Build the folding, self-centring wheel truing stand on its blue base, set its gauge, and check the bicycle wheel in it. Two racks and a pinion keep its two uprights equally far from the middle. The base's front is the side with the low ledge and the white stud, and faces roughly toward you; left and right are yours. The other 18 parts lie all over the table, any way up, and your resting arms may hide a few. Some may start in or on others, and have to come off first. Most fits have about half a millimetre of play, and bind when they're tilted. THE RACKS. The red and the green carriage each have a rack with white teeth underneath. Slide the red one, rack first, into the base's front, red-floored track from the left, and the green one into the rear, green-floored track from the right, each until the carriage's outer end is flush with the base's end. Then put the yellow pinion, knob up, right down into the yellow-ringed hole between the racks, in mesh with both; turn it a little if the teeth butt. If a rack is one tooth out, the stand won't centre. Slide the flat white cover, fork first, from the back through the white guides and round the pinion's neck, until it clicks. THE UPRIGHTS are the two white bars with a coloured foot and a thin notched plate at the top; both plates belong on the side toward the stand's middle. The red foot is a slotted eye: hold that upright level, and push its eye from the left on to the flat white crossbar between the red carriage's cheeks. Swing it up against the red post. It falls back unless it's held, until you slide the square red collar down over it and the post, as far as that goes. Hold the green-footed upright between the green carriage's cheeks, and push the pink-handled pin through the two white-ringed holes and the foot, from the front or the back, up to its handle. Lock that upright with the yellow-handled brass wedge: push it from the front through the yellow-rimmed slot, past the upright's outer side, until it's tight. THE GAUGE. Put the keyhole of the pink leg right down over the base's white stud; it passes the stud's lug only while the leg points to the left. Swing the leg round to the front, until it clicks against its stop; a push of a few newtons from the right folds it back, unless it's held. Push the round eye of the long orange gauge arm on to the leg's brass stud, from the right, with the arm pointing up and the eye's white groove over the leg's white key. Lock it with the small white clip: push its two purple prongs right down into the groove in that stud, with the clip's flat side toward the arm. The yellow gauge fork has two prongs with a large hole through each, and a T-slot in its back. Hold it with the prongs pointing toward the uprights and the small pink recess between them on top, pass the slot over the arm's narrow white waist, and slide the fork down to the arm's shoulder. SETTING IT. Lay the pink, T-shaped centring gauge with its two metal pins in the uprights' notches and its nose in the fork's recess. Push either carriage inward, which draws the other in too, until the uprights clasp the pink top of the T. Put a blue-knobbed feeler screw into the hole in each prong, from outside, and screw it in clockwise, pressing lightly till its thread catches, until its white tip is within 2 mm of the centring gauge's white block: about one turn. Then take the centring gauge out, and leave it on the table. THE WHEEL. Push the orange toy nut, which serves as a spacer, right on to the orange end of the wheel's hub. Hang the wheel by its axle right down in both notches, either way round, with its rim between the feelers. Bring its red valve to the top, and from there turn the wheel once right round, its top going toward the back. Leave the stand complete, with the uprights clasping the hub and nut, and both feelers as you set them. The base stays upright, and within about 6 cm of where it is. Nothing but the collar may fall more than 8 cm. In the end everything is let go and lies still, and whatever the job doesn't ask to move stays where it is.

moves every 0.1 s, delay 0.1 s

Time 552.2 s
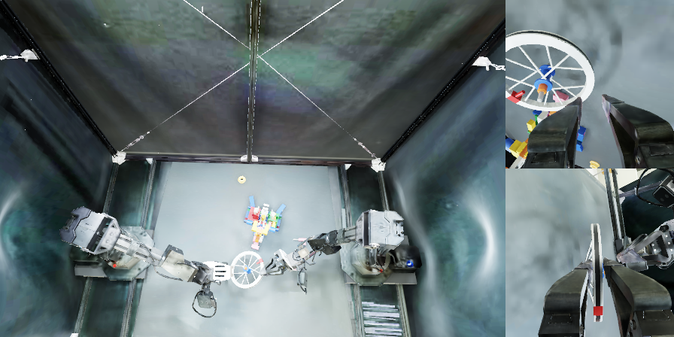C564 R518794282416530454459410515009 L487796287541591510409541508021

L493494536499499503500
L496497543498497503533
L498501542498498504533
L499503544499498504521
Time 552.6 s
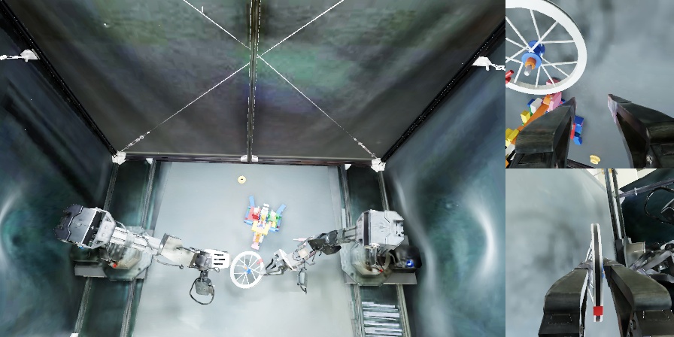C564 R518794282416530454459410515009 L485794300538592508408537509051

L501503545499498504500
L503503544498498503500
L504503543498498503500
L506503544498498503500
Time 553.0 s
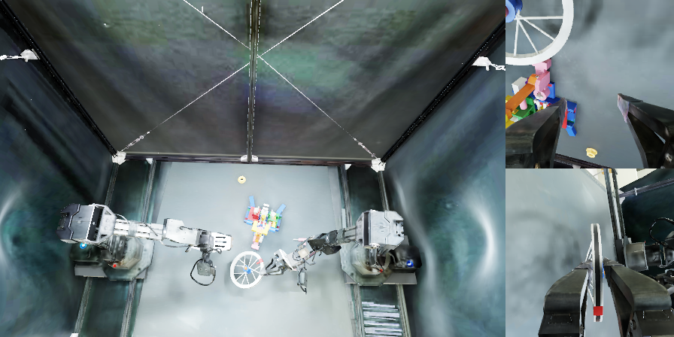C564 R518794282416530454460410515009 L485795314534594507406533510054

L507503544498498504500
L507504544498498505500
L508503544498498504500
L509503544499499504500
